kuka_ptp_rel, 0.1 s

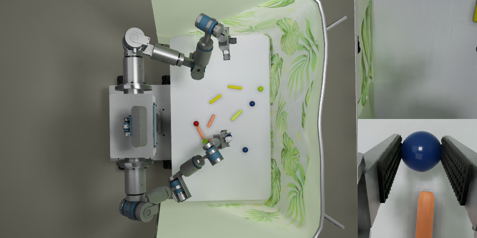R joints 135 -95 -121 -85 8 102 25, 503 -83 66, 45 7 -89, 15 -99 0, 33. L joints 13 106 61 102 61 -141 -124, 458 385 333, 28 2 -96, 2 -100 -2, 92. Camera 163 26 1991, 2 0 -100, 100 -2 2

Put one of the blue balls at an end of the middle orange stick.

R: PTP_REL {A1 -0.07, A2 -0.12, A3 0.05, A4 0.10, A5 -0.12, A6 0.04, A7 -0.01}
R: GRIP(22.6)
